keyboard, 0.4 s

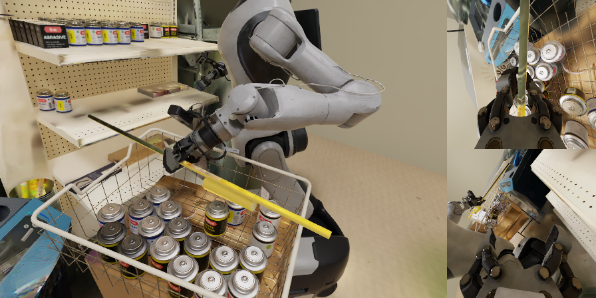R -89 313 1301, -57 31 -76, -48 63 61, 106. L -110 349 558, -75 65 -12, 45 64 62, 10. Camera 156, 3 46 89, 100 -7 0

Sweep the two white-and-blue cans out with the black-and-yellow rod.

R> a44 f32 s4 i6 e4 j4 x8 L> a54 r16 w17 k3 e2 x10
